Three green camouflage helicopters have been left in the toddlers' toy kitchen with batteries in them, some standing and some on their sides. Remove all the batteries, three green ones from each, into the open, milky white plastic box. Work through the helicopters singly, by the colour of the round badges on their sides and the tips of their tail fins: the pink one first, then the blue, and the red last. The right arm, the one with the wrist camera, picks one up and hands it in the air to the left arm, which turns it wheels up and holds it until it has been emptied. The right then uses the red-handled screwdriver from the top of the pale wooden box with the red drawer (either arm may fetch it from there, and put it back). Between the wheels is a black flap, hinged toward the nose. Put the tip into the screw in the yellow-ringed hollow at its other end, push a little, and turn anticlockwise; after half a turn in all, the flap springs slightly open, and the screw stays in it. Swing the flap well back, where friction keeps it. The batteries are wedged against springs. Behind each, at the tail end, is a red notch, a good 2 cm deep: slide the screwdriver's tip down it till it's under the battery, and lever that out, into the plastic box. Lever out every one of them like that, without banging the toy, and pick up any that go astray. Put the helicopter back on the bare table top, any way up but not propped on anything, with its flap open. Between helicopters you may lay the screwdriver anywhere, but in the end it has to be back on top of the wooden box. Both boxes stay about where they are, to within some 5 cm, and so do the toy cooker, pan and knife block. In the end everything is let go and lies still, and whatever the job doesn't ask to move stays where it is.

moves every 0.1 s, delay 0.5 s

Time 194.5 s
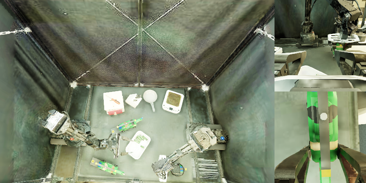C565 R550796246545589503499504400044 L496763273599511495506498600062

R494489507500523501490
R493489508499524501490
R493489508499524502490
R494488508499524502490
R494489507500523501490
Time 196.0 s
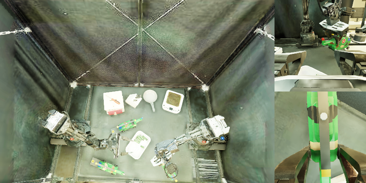C565 R543782257528591470415509449044 L496763273599511495506498600062

R492489508500523502490
R492490509500523502490
R492491509500523502490
R492491509500524502490
R492491509500523502490
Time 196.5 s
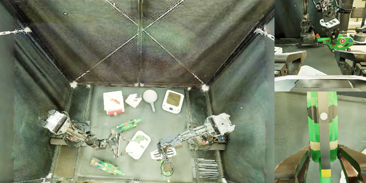C565 R542779260515592464402509482044 L496763273599511495506498600062

R492490509500523502490
R491490510500523502490
R491490510501523502490
R491491510501523502490
R491491510501523502490
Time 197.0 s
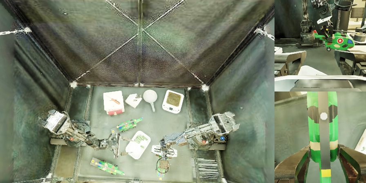C565 R541776264503593463402510517044 L496763273599511495506498600062

R491490509501522503490
R492490508501522503490
R492490507501522503490
R493490507501521503490
R492489507501521503490
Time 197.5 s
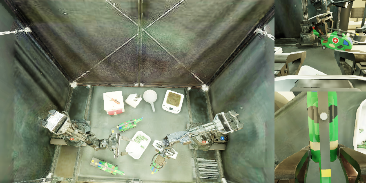C565 R539773268490594467414509551044 L496763273599511495506498600062

R492490508501522502490
R491490507501521503490
R490488507501521503490
R490487507501521503490
R489485507501521504490
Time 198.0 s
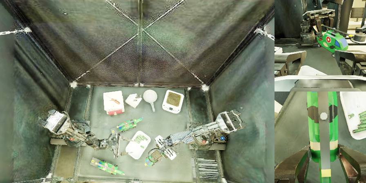C565 R538771272479594475438507578044 L496763273599511495506498600062

R487484507502521504490
R487483507502521504490
R484485504501514504490
R483490502501508503490
R483491501500504503490
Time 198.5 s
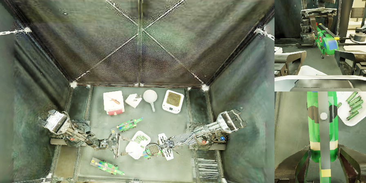C565 R538770276474595486470505595044 L496763273599511495506498600062

R484491501500504503490
R483491501500504503490
R483491502501504503490
R485492502501503503490
R488492502500502503490
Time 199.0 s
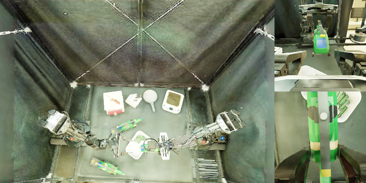C565 R535767278470595495493503600044 L496763273599511495506498600062

R490493501500501503490
R491493502500501503490
R491493501500501503490
R491493502500501503490
R493494502500501503490
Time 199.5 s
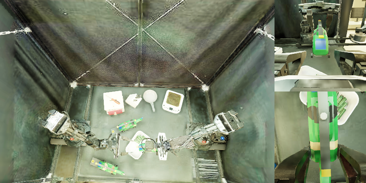C565 R532766278470595497497502600044 L496763273599511495506498600062

R495496501
R497498500
hold
hold
hold
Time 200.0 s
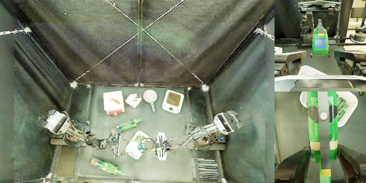C565 R531765278469595497497502600044 L496763273599511495506498600062

hold
L508502500501499500500
L515506501
L521506501
L525505503501499501500
L531504502
L534504501
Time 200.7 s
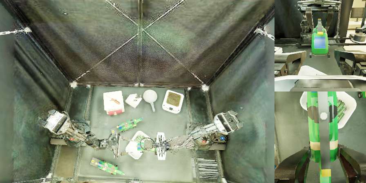C565 R530764278468595497498502600044 L497763273599511495506498600062

L525501501
L522501502
L522500501
L523500502
L519500502
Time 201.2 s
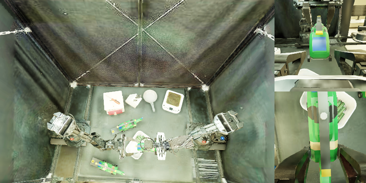C565 R530764278467595497498502600044 L506766273599513495505496600062

L516498502
L513499503
L512498503
L512498503
L511498503
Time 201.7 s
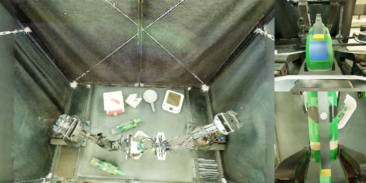C565 R530764278467595497498502600044 L515768272599513495505496600062

L511498502
L509497503
L507497503
L505497503
L503497503
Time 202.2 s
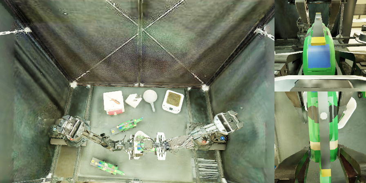C565 R530764278467595497498502600044 L520768272599513495505496600062

L502496503
L503495503
L502496502
L501497502
L501498500
